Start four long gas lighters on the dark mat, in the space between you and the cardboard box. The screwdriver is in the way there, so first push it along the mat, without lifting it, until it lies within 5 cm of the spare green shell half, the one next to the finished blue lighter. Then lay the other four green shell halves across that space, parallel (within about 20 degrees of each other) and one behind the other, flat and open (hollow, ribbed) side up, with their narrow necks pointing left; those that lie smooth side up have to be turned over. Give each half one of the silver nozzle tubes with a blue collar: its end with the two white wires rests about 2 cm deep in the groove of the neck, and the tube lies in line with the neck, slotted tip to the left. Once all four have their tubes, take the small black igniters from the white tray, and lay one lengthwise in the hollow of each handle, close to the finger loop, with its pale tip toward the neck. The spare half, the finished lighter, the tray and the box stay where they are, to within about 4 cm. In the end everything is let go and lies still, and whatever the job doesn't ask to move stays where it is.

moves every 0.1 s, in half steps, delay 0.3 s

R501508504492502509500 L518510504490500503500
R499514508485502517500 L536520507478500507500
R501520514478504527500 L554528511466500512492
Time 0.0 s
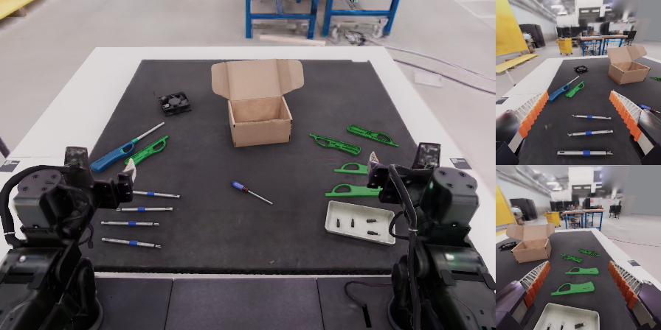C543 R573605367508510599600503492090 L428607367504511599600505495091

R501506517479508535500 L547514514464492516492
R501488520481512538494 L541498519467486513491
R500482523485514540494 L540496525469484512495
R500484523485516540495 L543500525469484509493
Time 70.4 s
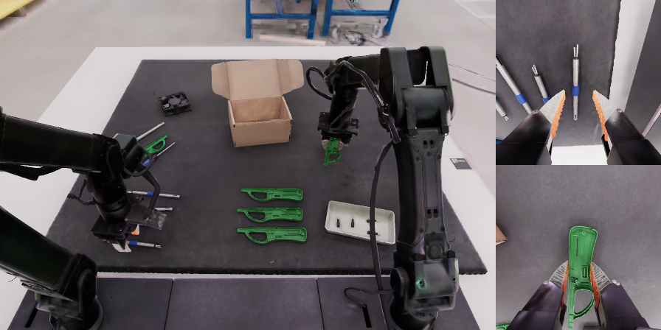C543 R556645420506599512595498470031 L435647347500600499486499401041

R444468465520564489490
R446468464521562488490
R446468461521562488490
R448474454517562486490
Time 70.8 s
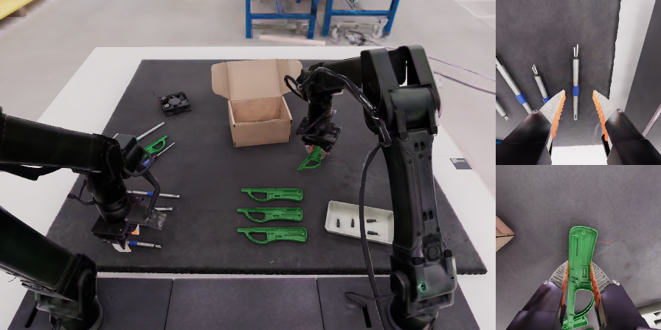C543 R544646414514598511583495445031 L435647347500600499486499401041

R453478453517560486490
R474478464513548487490
R485486474513542487490
R489494480510538487490
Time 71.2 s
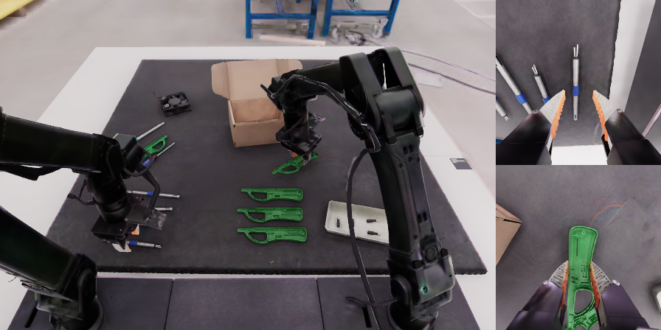C543 R532646408521597513566496425031 L435647347500600499486499401041

R488500484510534487490
R489504483507524487490
R496508485504518486490
R502506493503514488490
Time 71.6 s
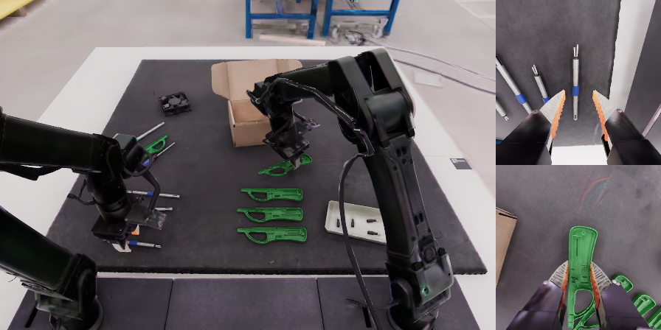C543 R527646406525596513550499413031 L435647347500600499486499401041

R505506496504512489490
R503506495504510489490
R503506495503506488490
R500506497503502488490
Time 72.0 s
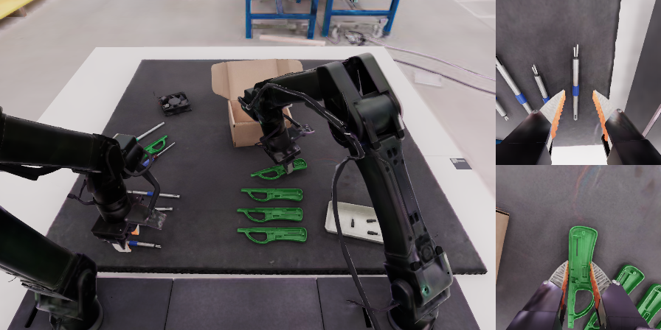C543 R524649405527596512543499410031 L435647347500600499486499401041

R503506498503500490490
R508500497503500490490
R509494498503500490490
R509494498503498490490
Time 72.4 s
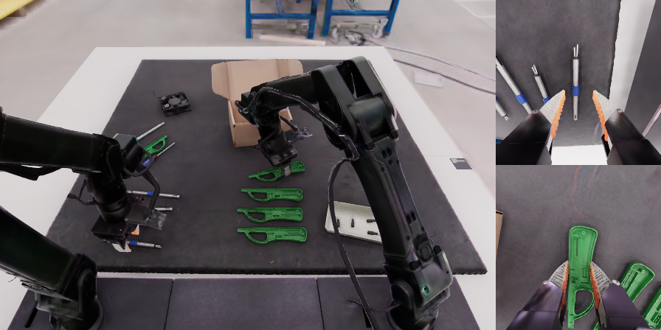C543 R523651405528595511540499408031 L435647347500600499486499401041

R509494498503498490490
R509494495503498490490
R510494497503498490490
R508494497501498492490
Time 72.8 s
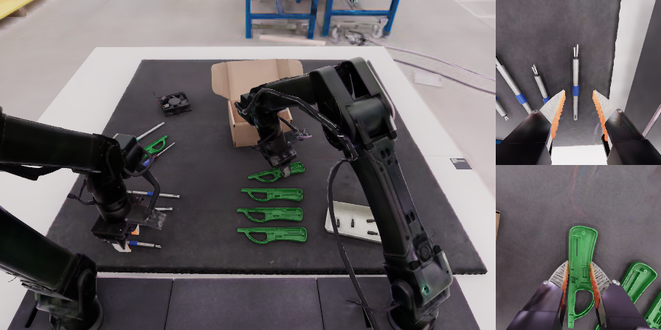C543 R523651405528595511539499408031 L435647347500600499486499401041

R506494495501498494490
R505496493
R503498495
R503498495
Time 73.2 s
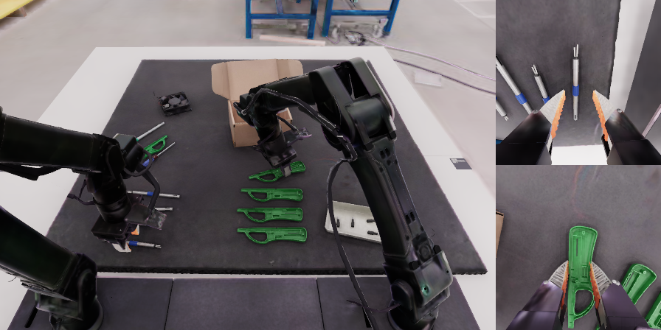C543 R523651405531594513540499408031 L435647347500600499486499401041

R503498495
R502498496
R502498496
hold
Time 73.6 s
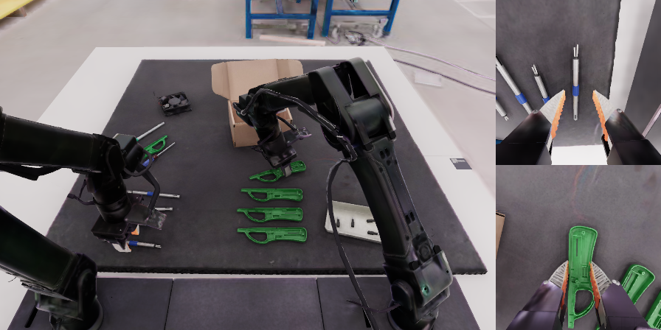C543 R524651405532594513540499408031 L435647347500600499486499401041

hold
R498496501
R498494501
R498494501
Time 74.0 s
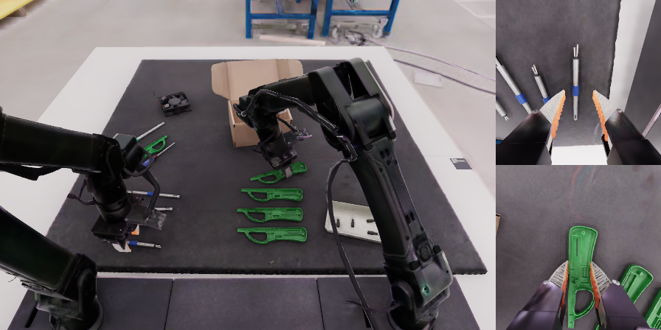C543 R524651404532594512540498408031 L435647347500600499486499401041

R498494501500500500522
R498494501500500500522
R498494501500500500519
R498496504
R497496505
R497496505
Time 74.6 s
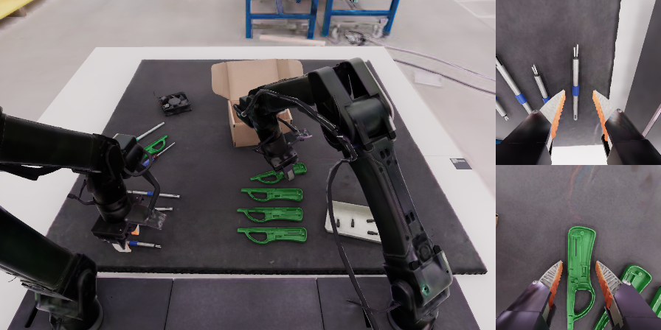C543 R524651404533594511540497408052 L435647347500600499486499401041

R496478508501500507500
R495462509499502511500
R515456509494504525500
R531456504489504537500
R534466501489504534500
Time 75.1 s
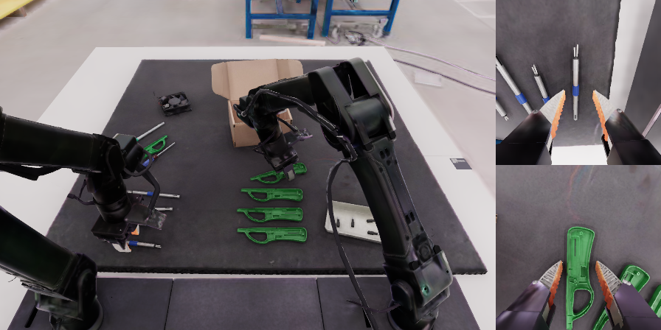C543 R524650404533594511540497408052 L435647347500600499486499401041

R534496501485502535500
R519524498483498536500
R509536493482498535500
R497536500488498530500
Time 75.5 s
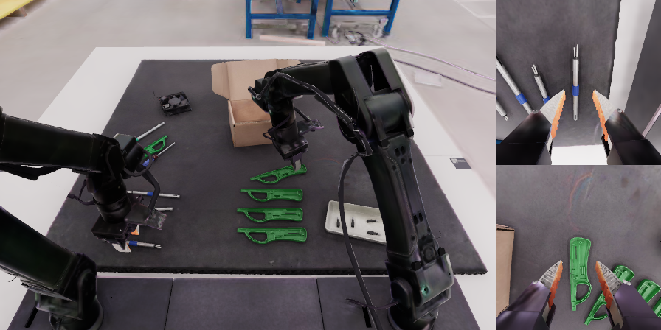C543 R530643406520598508536500407052 L435647347500600499486499401041

R490530510495498527500
R487534510497498522500
R488538507495498519500
R492540509497498515500
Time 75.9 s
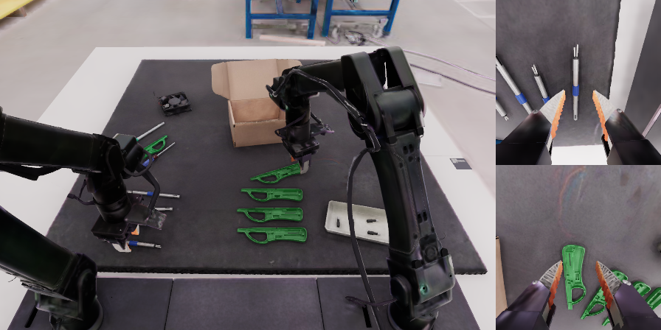C543 R532645405510600501536497407052 L435647347500600499486499401041

R495544509497500512500
R496546508497500510500
R497546505495500509500
R500546503493500508500
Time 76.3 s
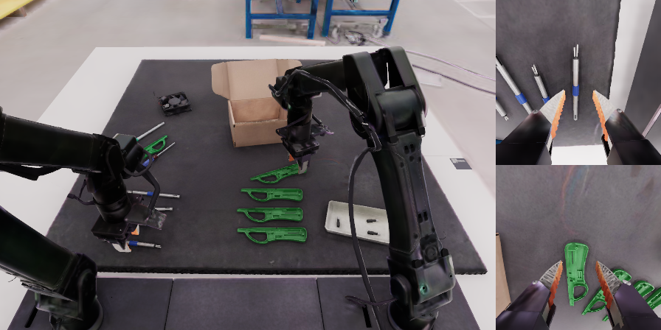C543 R531646405505600501537499407052 L435647347500600499486499401041

R500546500493500508500
R500542503495500507500
R500540503495500507500
R501540502495500507500
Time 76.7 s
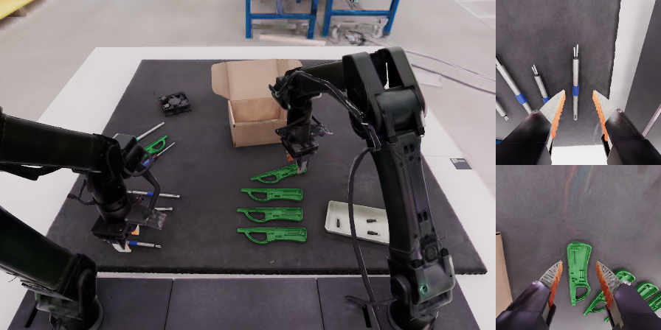C543 R530647406504600501537499407052 L435647347500600499486499401041

R501534502495500507500
R500522500
R498508501
hold
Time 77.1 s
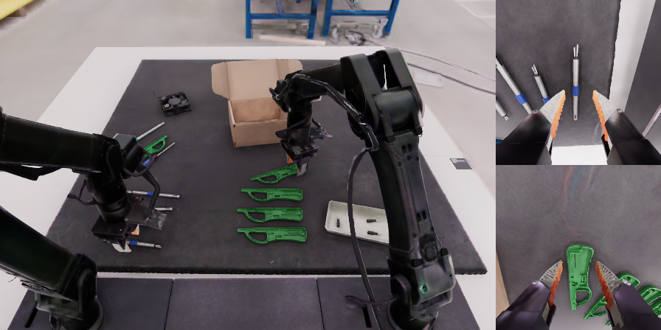C543 R531651406503600499537498407052 L435647347500600499486499401041

hold
hold
hold
R500498497499500498460
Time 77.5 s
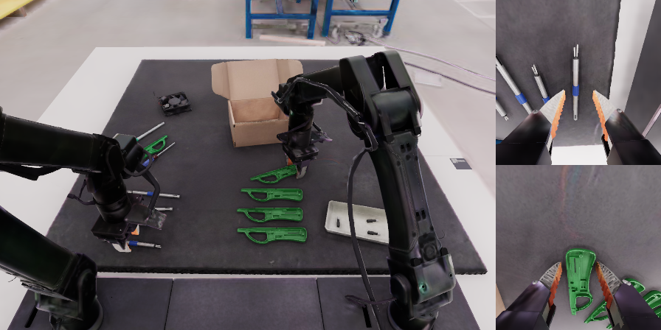C543 R530652406501600499537499407052 L435647347500600499486499401041

R500498497499500498460
R500498497500500500467
R502498499500500500466
R502498499499500498466
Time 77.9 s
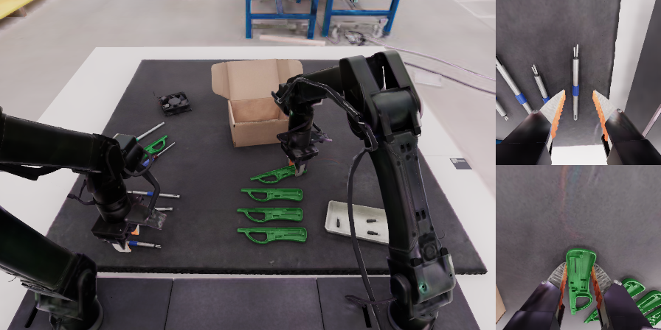C543 R530652406501600499537499407034 L435647347500600499486499401041

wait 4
R499480498500506500490
R497462500500510500490
R494454482500526500490
R488448469503542500490
R489452473506536501490
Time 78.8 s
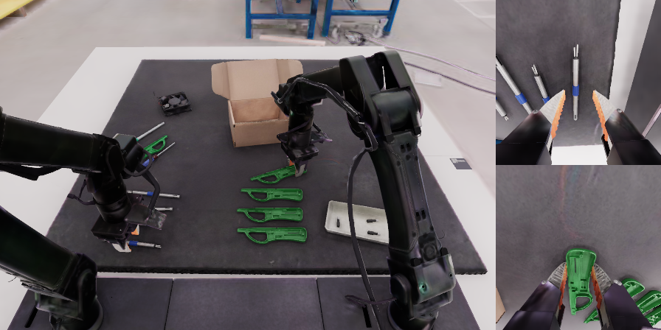C543 R531652405501600497537497407035 L435647347500600499486499401041

R485458468506540501490
R478468472508540501490
R476478470507540502490
R474486487510534503490
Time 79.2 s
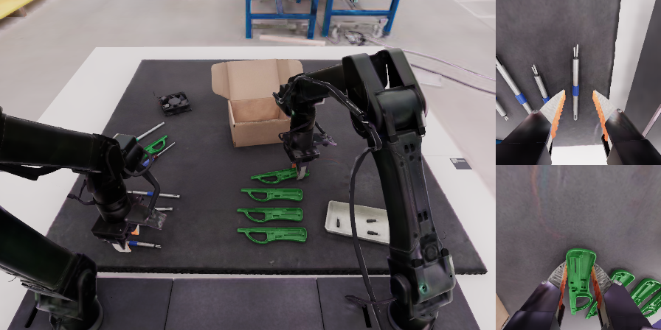C543 R531649401502600496521495402035 L435647347500600499486499401041

R473486508514528504490
R474486518515522506490
R477490516514518504490
R477494513511514504490
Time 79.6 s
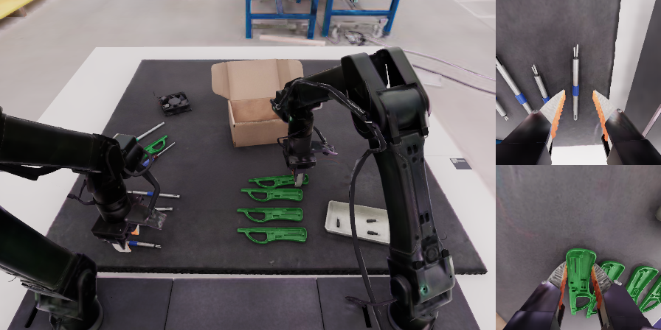C543 R530651396503600493506493400035 L435647347500600499486499401041

R476500511510510503490
R477502510508506504490
R479502509507504502490
R483502508507504502490
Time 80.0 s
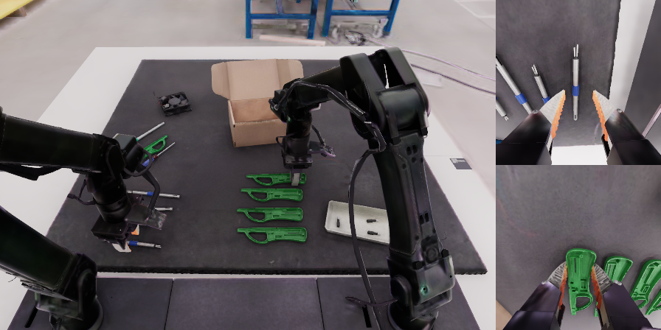C543 R529651397502600496499496400035 L435647347500600499486499401041

R485502507506502501490
R487502506504502502490
R485502504
R485502504
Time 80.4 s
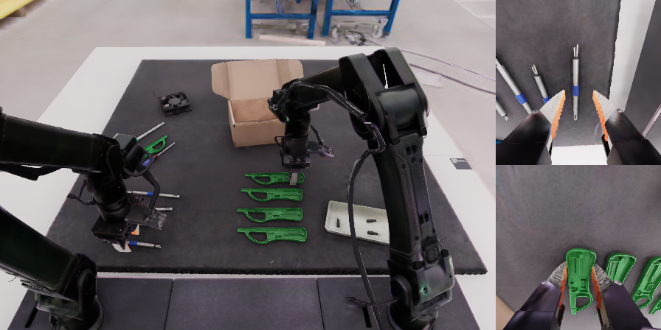C543 R528651398502600497499497400035 L435647347500600499486499401041

R488502504
R492502503
R497502502
hold
hold
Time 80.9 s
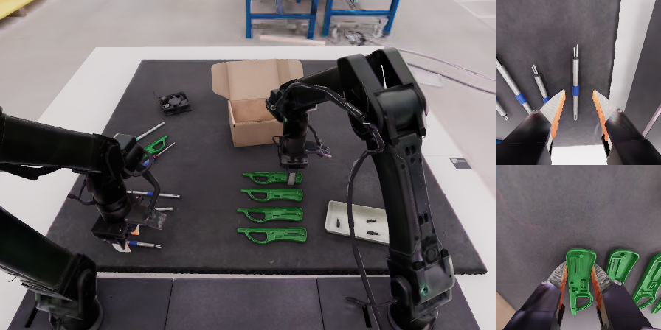C543 R526651398501600498498498400035 L435647347500600499486499401041

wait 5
R502500499500500500522 L498512504500502500490
R502500499500500500522 L499524508500502500490
R502500499500500500520 L499532508500504500490
L500536510500504500495
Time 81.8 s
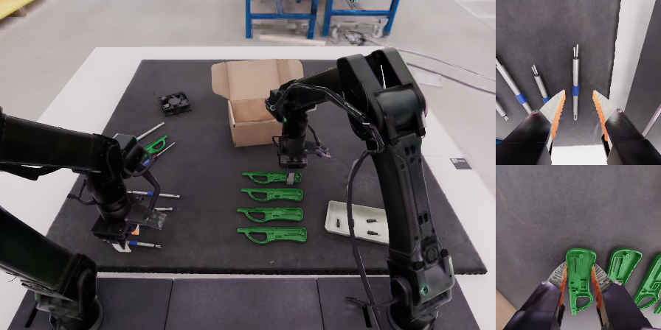C543 R526651399501600499498499400036 L435647347500600499486499401036

L500526513
L500516513
R502478499 L499510511
R502456499 L498508507
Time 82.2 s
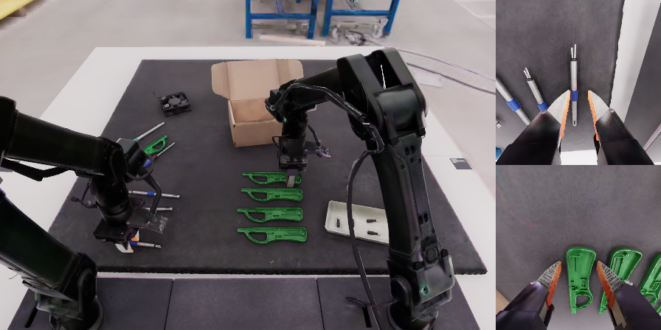C543 R526651399501600499498499400055 L435651347500600497485497401027

R505430493500490500500 L498508504
R510406490503480500500 L498508504
R523398477504464502500 L500508503
R534398463505452503500 L500506503
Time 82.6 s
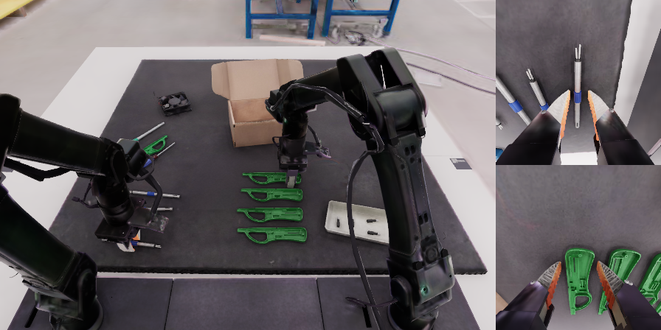C543 R527651397502600497498497400055 L435651348500600499485499401027

R549420446504444502500
R559446430500440500500
R565462431499438498500
R562464440501438502500
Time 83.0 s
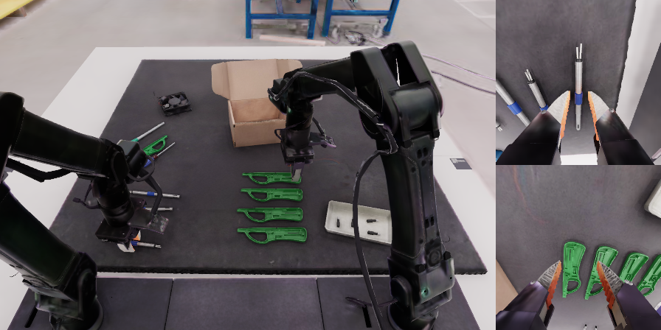C543 R529640393500600499516499401055 L435652348500600499484499401027

R557464447505436503500
R554462452509436505500
R554464452509436505500
R552466456511436504500
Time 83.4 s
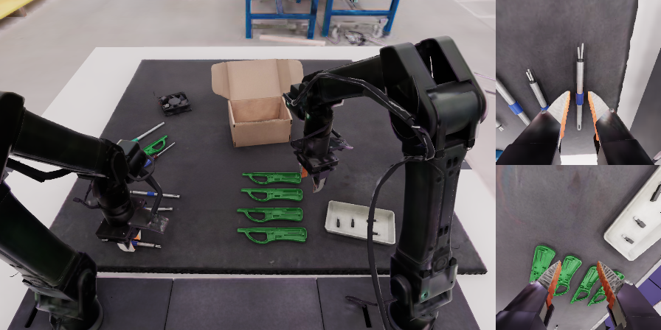C543 R539639380502600494543494410055 L435652348500600499484499401027

R552470456511436504500
R554472455509436505500
R554472455509436505500
R552472456509438505500
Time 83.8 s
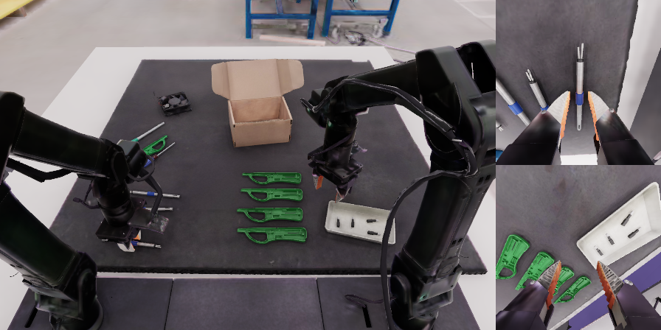C543 R547636369502600494567494426055 L435652348500600499484499401027

R535476470508450504500
R532478472507454502500
R529482472506460501500
R532482467503464500500
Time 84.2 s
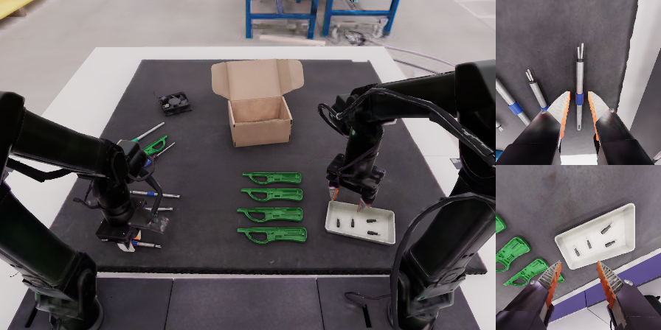C543 R555634361501600497584497446055 L435652348500600499484499401027

R528480470504468502500
R519482479503476500500
R518484478503480500500
R517486479502482499500
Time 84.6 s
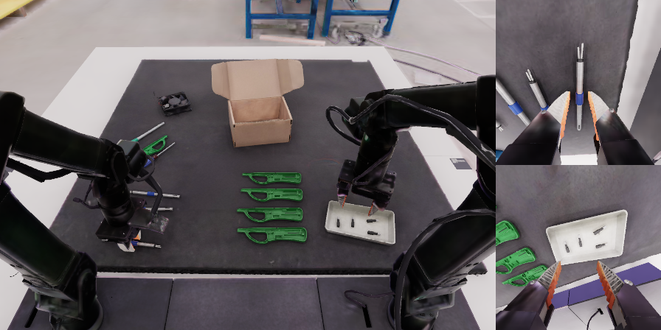C543 R558634358501600498592499460055 L435652348500600499484499401027

R519484479502482499500
R519484479503484500500
R521484478501484502500
R518484478501484502500
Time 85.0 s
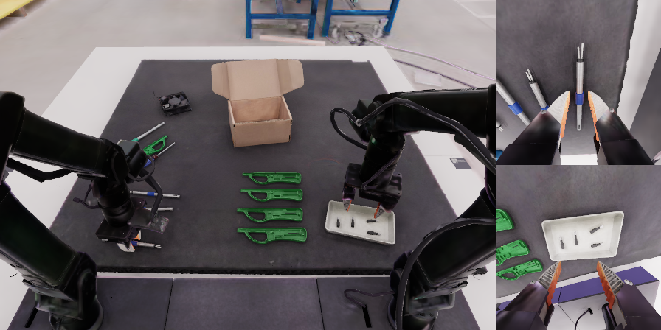C543 R560633355501600498595499468055 L435652348500600499484499401027

R513486484500488500500
R508488488502490499500
R507488489
R507488492
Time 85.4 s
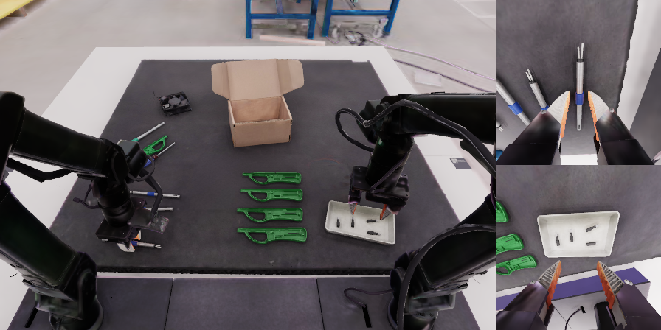C543 R562633353500600498596499474055 L435652348500600499484499401027

R507486492
R505486493
R505488493
R505494496
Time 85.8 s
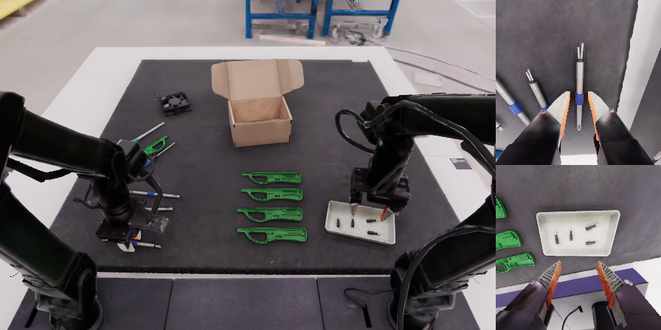C543 R562633353500600498597499475055 L435652348500600499484499401027

R503498498
hold
hold
hold
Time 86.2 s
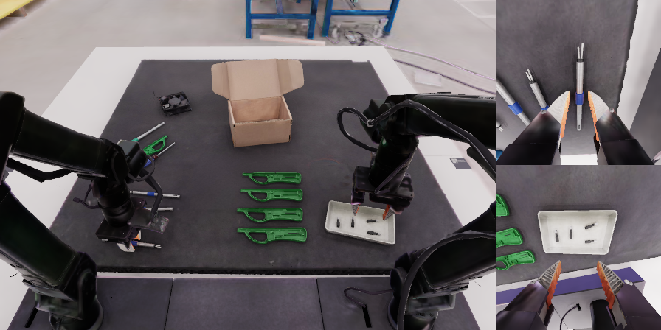C543 R563631352500600499597499476055 L435652348500600499484499401027

hold
L499500498500500500474
L499500498500500500474
L500500500500500500491
L500500500500500500492
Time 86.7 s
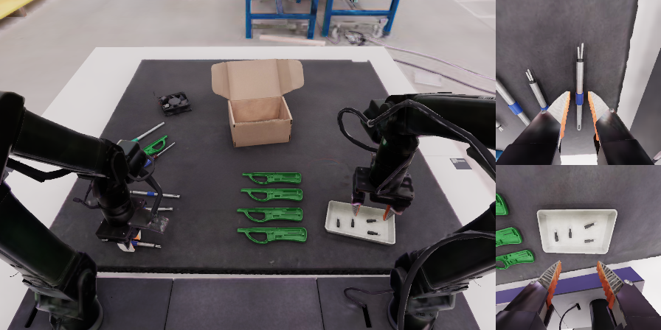C543 R563631352500600499597499477055 L435652348500600499484499401009

L500500500500500500492
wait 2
L501480502
L502458503
L516436508500498500492
L531416516506496498492
L555428515504494499492
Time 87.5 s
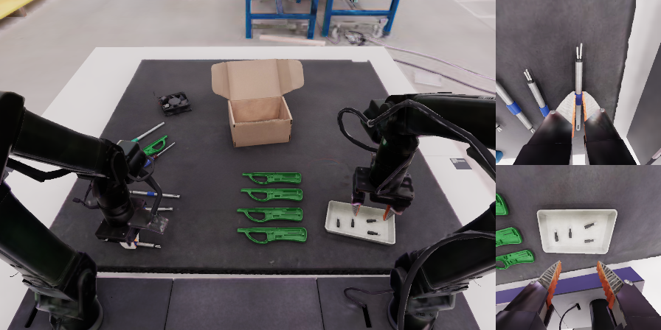C543 R563631352500600499597499477055 L435651347499600497484497401009

L572448504502492499492
L582468504500488500492
L586478509500484500492
L586486516500482500492
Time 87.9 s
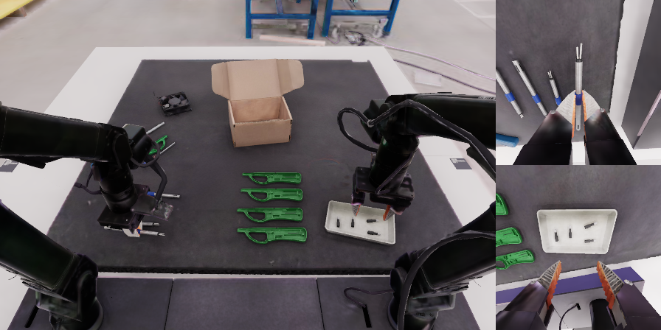C543 R563631352500600499597499477055 L442642350500600499483499401009

L589488519502482499492
L590492520502482499492
L591494522504482499492
L594502522504482499492
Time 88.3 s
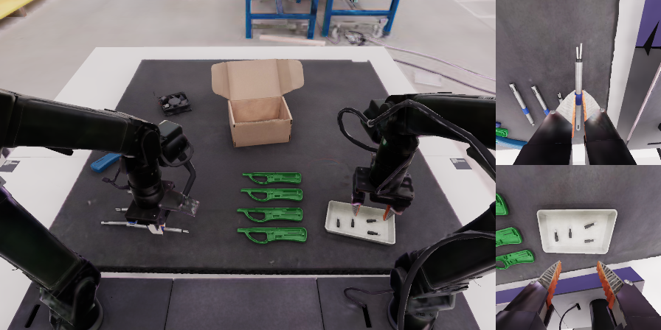C543 R563631352500600499597499477055 L455640350499600498486497401009

L590504523505484496492
L569502522506486495492
L561506526508486494492
L560508527509490493492
